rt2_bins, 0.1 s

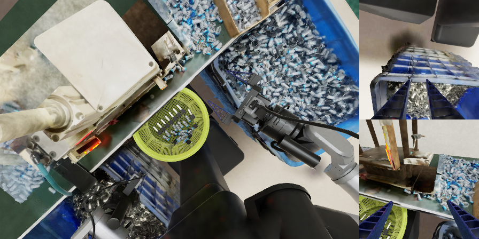R 240 -324 160, 92 25 -29, 27 -96 2, 103. L 160 202 -9, -4 -2 -100, -98 -17 4, 31. Camera 324 -236 756, -13 12 -99, -68 -73 0

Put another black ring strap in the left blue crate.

0 128 128 128 128 128 128 0 136 94 129 112 130 116 179
